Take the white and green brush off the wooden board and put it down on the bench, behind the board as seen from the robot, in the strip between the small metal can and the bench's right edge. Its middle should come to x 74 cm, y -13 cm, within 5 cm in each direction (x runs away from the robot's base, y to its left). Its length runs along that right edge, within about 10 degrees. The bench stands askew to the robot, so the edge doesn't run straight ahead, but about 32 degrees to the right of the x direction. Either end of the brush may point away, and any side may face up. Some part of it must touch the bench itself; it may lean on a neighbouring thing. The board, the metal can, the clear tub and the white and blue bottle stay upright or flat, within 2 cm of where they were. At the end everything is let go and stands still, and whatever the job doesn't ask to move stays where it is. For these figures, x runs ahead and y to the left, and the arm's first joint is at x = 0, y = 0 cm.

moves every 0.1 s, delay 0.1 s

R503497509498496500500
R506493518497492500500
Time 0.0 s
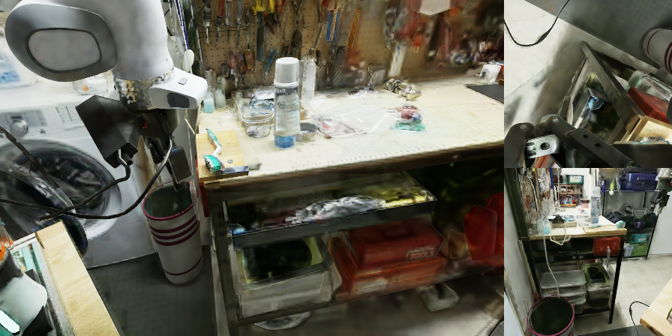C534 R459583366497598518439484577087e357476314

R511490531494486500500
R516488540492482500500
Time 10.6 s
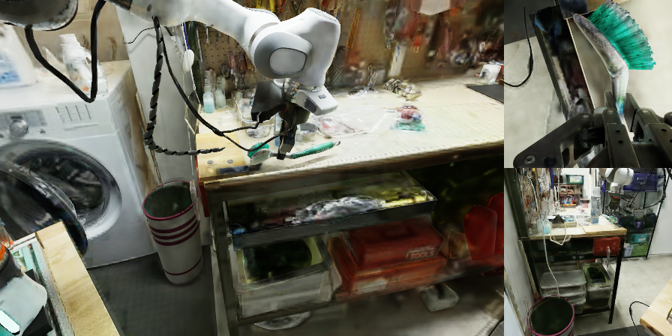C534 R518603416482597514510488599012e425502367

R506503509501499504490
R504502507501499504490
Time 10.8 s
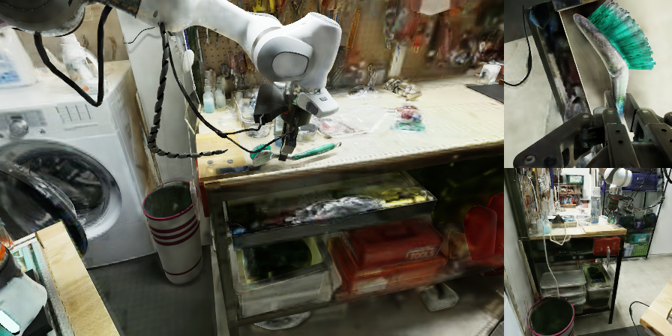C534 R519605418482597514510488599012e426504368

R503501505501499504490
R502501504501499503490
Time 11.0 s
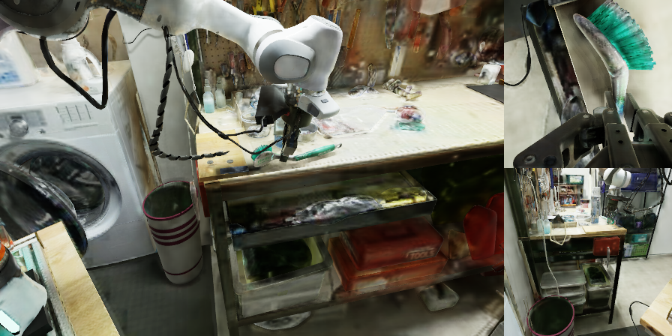C534 R520606419482597514510488599012e427505368

R500501503501499503490
R500500503501499503490
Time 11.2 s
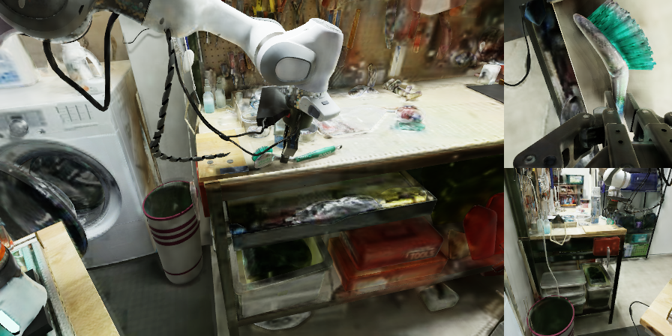C534 R520607419481597514510488599012e428506369

R500500503501499503490
R500500503501499503490
R500500503501499503490
R500500503501499503490
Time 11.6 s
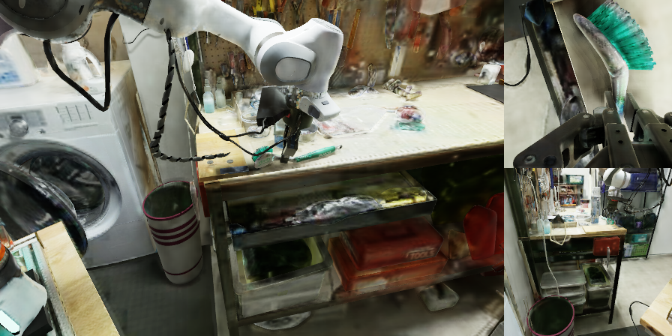C534 R520607419481597514510488599012e428506369

R500500502501499503490
hold
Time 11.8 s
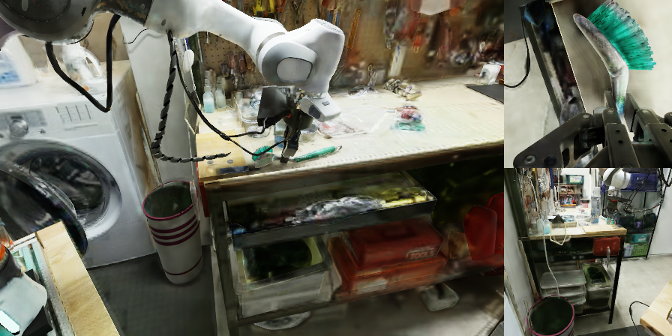C534 R520608419480597514510487599012e428507368

hold
hold
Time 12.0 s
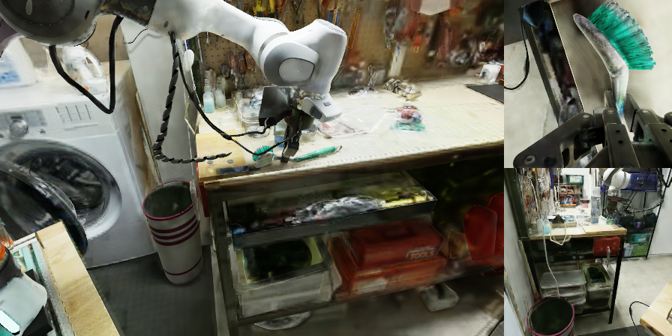C534 R520608420479597515510487599012e429508368

hold
hold
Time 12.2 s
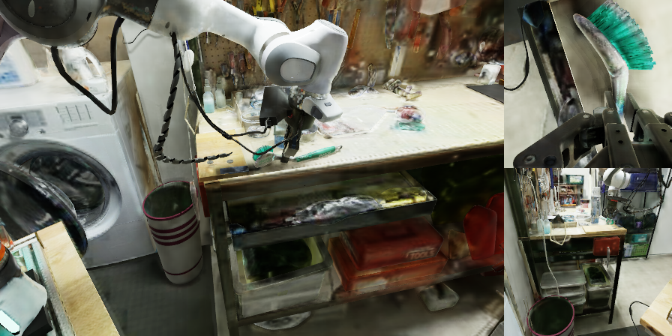C534 R520608420479597515510487599012e430508368

hold
hold
R498498499500500500528
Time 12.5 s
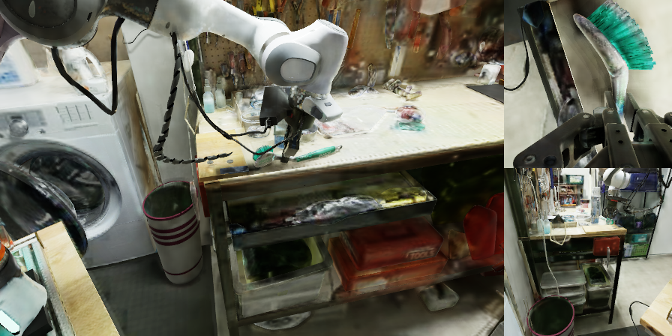C534 R520608420479597515510487599012e430508368

R498497499500500500528
R499493499500500500528
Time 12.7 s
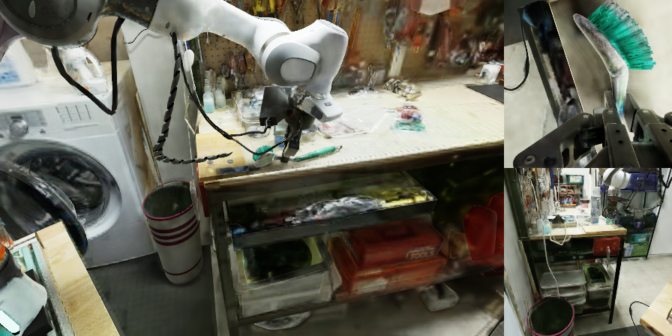C534 R520608420478597515510487599017e430508368

R501488498500500500519
R503479496500500499510
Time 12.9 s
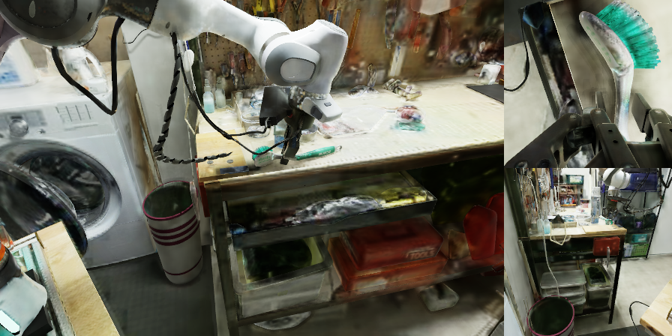C534 R520607420478596515510487599034e430508368

R504470493
R503460487499500499540
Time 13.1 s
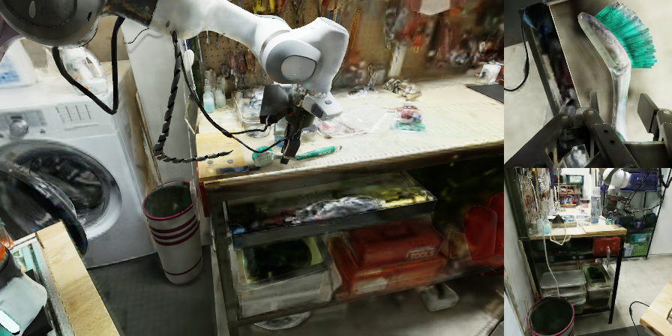C534 R520606420478596515510487599040e430508368

R500451482499500499540
R494448475499500499540
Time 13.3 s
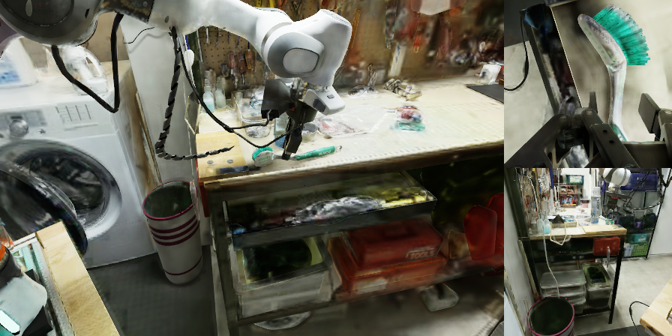C534 R521603420478596515509486599043e430508368

R489449470498500499535
R483459468498500499526
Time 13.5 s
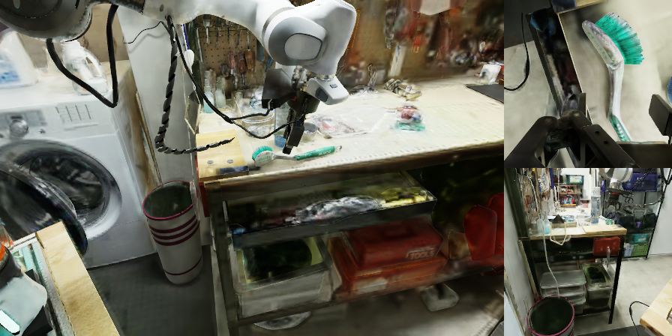C534 R521594417478596516510486598065e428505366

R478469468498500499518
R480482474498500499509
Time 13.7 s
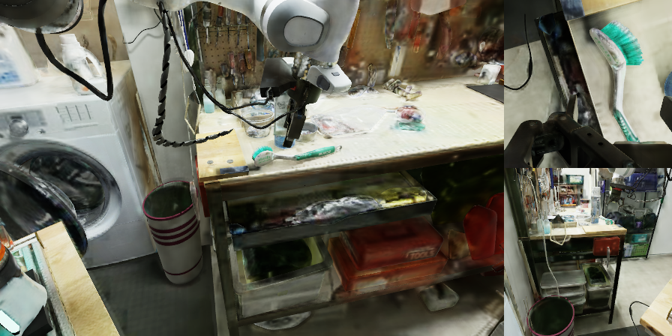C534 R520588414478596516510486598082e426501364

R483491480
R488496486
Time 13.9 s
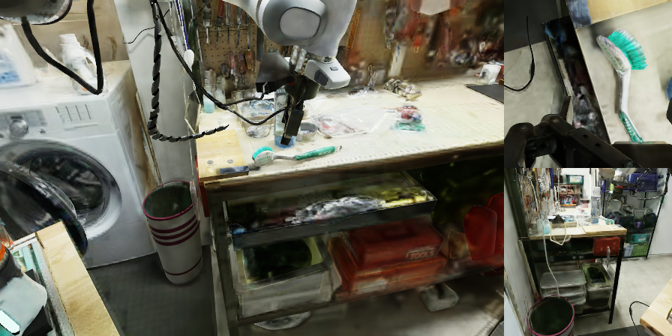C534 R518586412478596516511486598087e424498362

R491498489
R494498490498499498500
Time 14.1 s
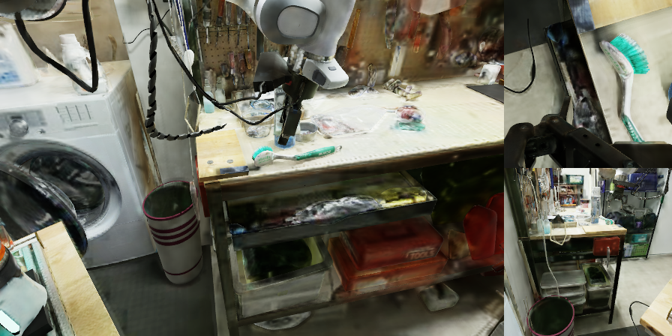C534 R517585411477596516511486598087e424497362

R495497491498499498500
R496497493
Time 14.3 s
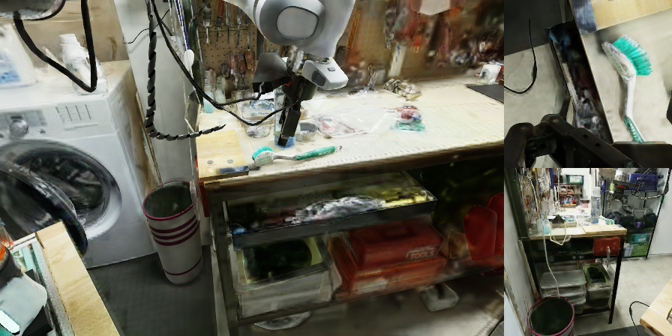C534 R517585410477596516510486599087e423497361

R497498495
R499500497
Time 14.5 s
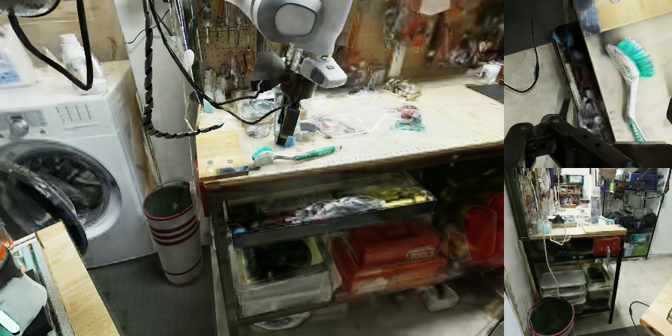C534 R516584409477596515510487599087e422496361

R500502498
R501503499
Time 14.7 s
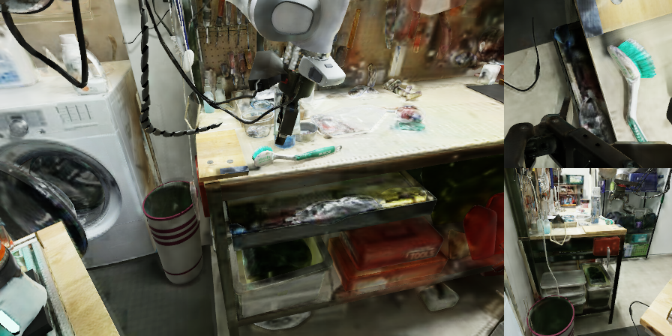C534 R515584409478596515510487599087e421495361

R502503500
R502501501
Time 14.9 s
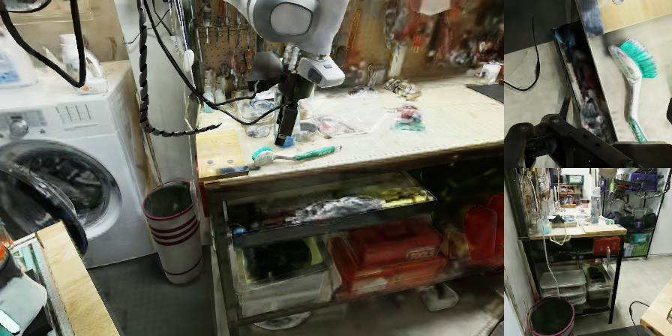C534 R515585408478597515510487599087e421495361

R502500501
R502500502
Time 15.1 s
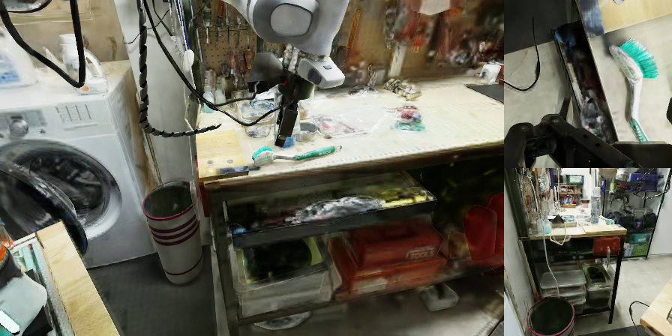C534 R515585408479597515510487599087e421495361

R502500502
R502500502
R502500501
R502500501
R503500501
R502500501
R502500501
R502501501
hold
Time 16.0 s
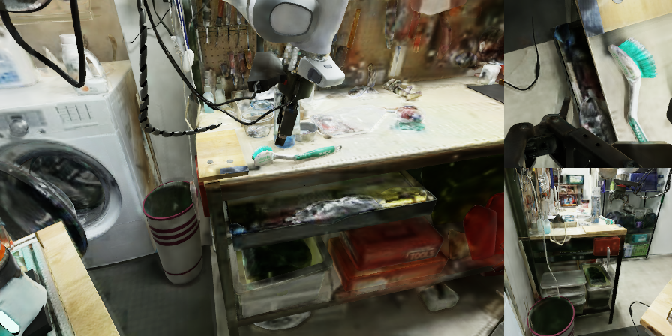C534 R515584409479597515510487599087e421495361

hold
hold
hold
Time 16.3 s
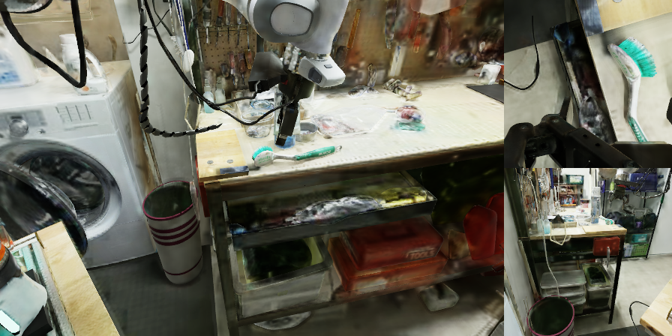C534 R516585409479597515509487599087e421495361

hold
hold
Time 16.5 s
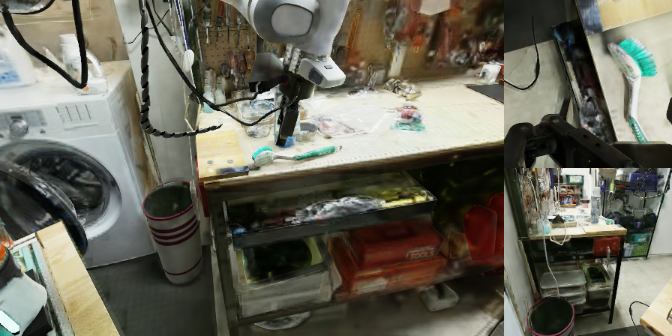C534 R516585409479597514509487599087e421495361

hold
R499498499
R499499499
R498499499
R498499500
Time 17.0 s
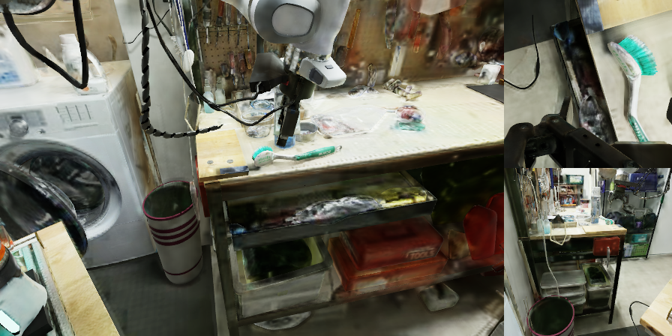C534 R516585409479597514510487599087e421495361

R498499500
R498499500
R498499500
R498499500
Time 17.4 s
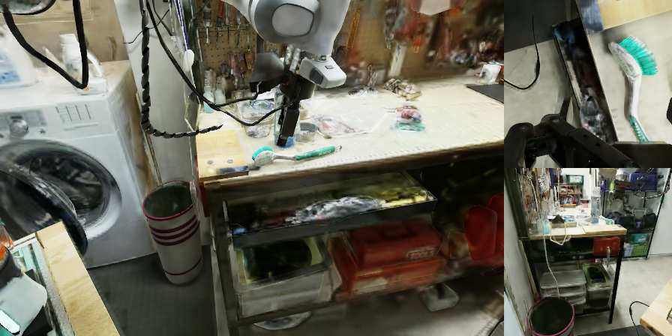C534 R516585409479597514510487599087e421495361

hold
hold
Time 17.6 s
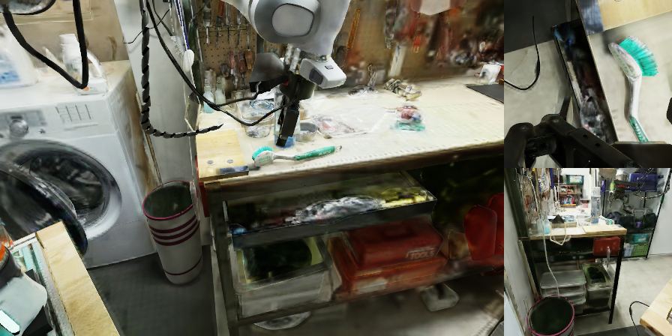C534 R516585409479597514510488599087e421495361

hold
hold
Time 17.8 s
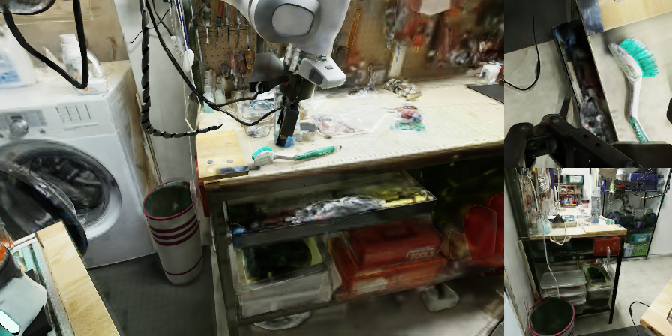C534 R516585409478597514510488599087e421495361

done
